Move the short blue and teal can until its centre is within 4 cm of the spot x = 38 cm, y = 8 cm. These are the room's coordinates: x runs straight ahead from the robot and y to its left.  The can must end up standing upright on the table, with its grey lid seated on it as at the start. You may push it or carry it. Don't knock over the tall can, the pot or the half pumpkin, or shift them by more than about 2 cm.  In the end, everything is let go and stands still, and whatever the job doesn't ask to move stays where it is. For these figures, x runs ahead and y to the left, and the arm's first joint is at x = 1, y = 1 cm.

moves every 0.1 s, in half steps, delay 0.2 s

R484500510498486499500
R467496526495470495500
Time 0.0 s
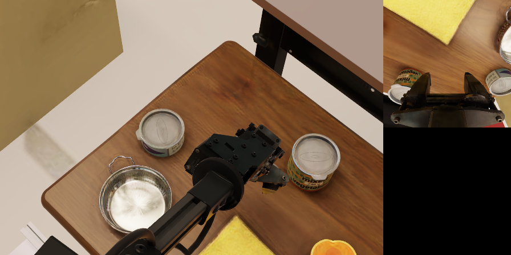C562 R516672321503597523402498522049

R442498543490448492500
R420504554484432492500
R412506562484426492500
R408510561482424492500
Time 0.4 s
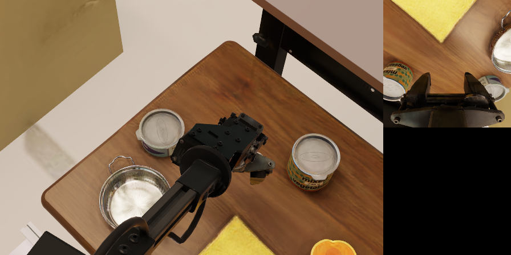C562 R510672324502598518400502501049

R408512561484424492500
R410514561484426492500
R409516559483426490500
R409516557483426490500
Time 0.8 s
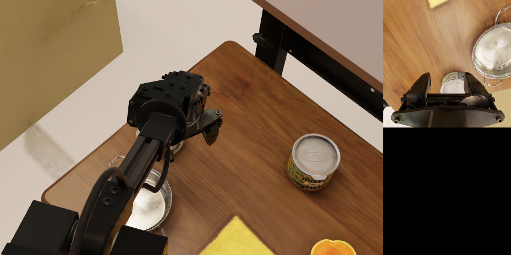C562 R495674335502600507412505453049

R406518556482428492500
R408520555482428492500
R426518543486442493500
R442514531490458494500
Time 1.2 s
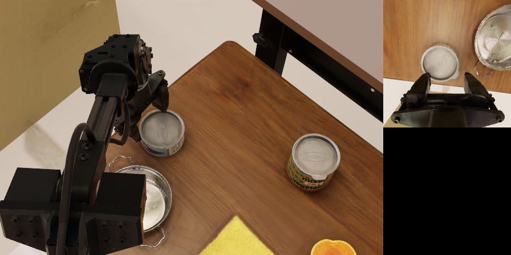C562 R481677346507600497444502417049

R466506514495478497500
R483500506498492499500
R492496502
R494496501
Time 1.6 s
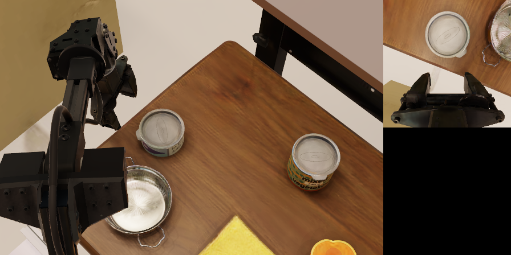C562 R473680350512599493464498407049

R492496502
R494496501
R494496501
R496498501
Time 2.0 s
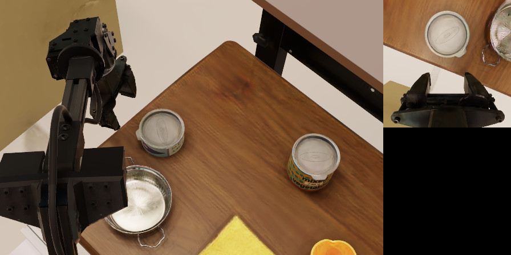C562 R472680350512599493465497406049

hold
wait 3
R504518499
R508538498
R519546495502500501500
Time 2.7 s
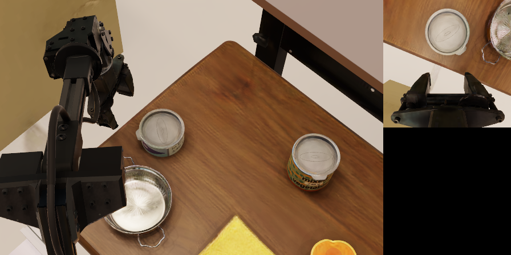C562 R472680350512599493465497406049

R531542492
R542526486
R550512484
R552502485
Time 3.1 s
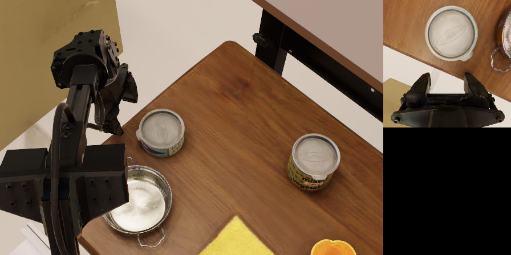C562 R475686350512599495468499405049

R553500483
R567496480
R580496474
R592496472502506500500
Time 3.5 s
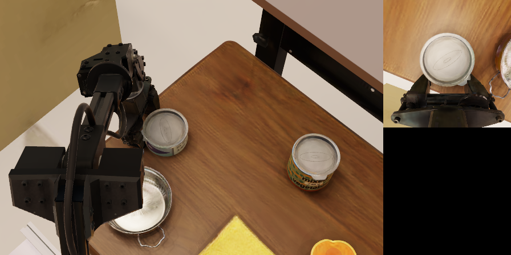C562 R482688347511599493468497405049

R598496470502506500500
R593496469504508499500
R588496471504508499500
R574496474502506500500
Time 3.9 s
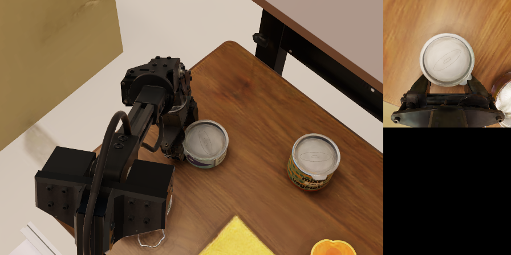C562 R497688342511599493469497405049

R561496479502506500500
R546498485504506499500
R535498490
R521496493
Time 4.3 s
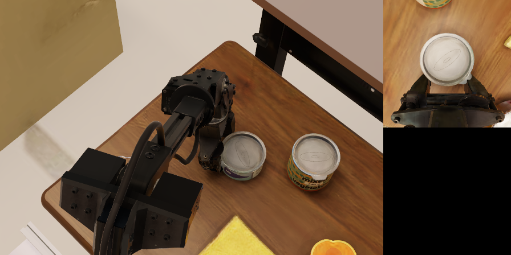C562 R509688338511599493468497405049

R511496495
R506498499
R504498499
R506498499
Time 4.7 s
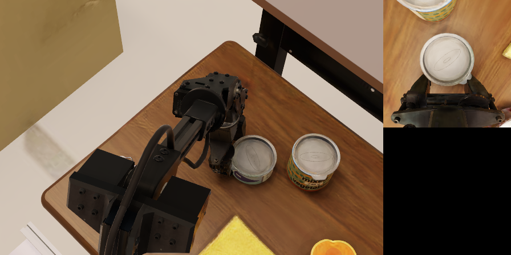C562 R512688337511599493467497406049

R504498499
R504498499
hold
hold
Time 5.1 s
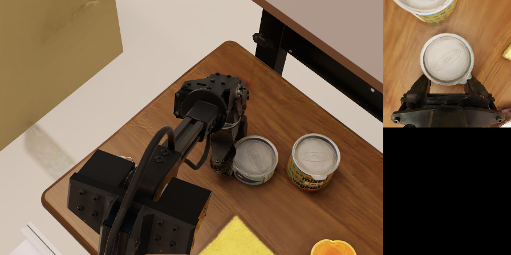C562 R512688337511599494466498406049

hold
R483490506
R468480512
R457452517
R445428521
R453424520
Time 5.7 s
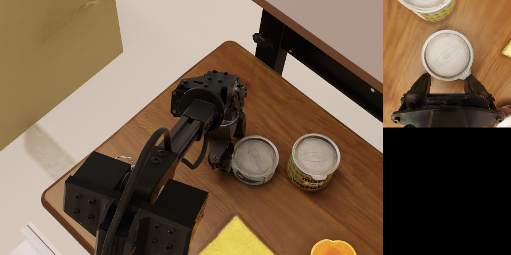C562 R510686337512599494466498406049

R465430519
R480458511
R489484507
R492498502
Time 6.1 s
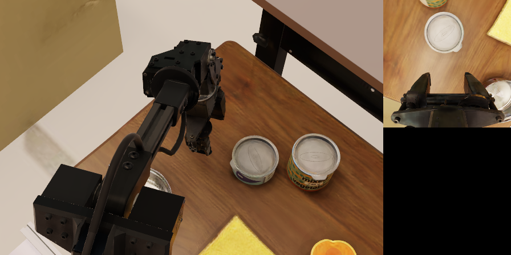C562 R504674339512599493467497406049

R494498501
R494498501
R494498501
R496498501
hold
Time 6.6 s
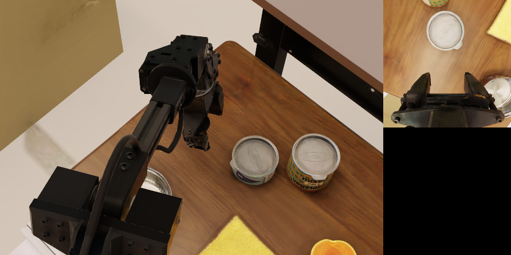C562 R503673339512599493467498406049

hold
hold
hold
hold
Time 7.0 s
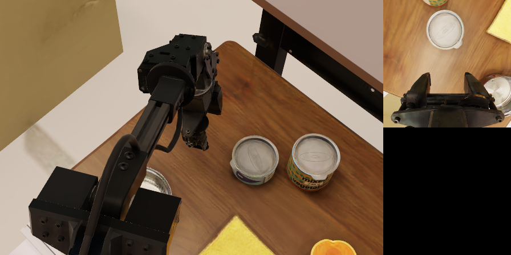C562 R503673339512599493467497406049

hold
hold
hold
hold
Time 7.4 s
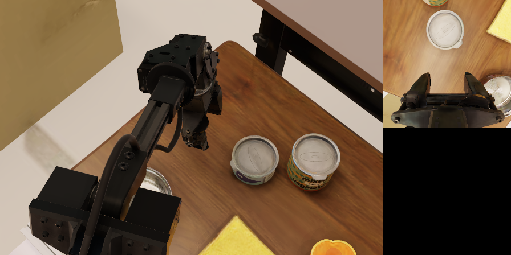C562 R503673339512599493467497406049

hold
hold
hold
hold
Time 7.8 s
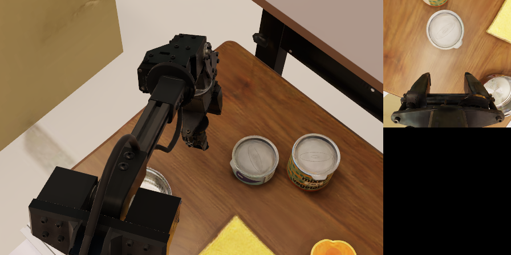C562 R503673339512599493467497406049

done
